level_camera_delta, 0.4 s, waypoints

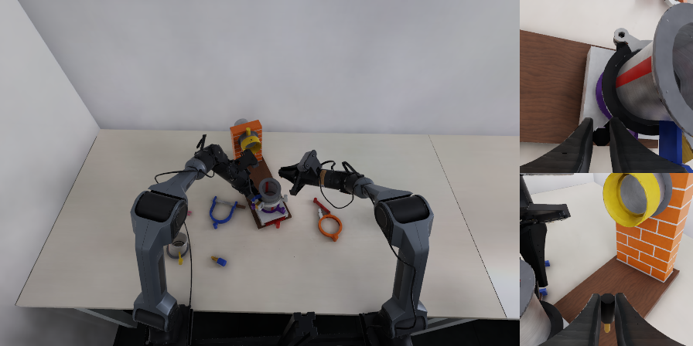R 76 801 558, -85 34 41, 46 8 88, 10. L -25 834 508, 53 85 1, 42 -24 -87, 12. Camera 929, 0 82 57, 100 0 0

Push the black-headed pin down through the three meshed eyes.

R489498481494495506490 L500500500500500500488
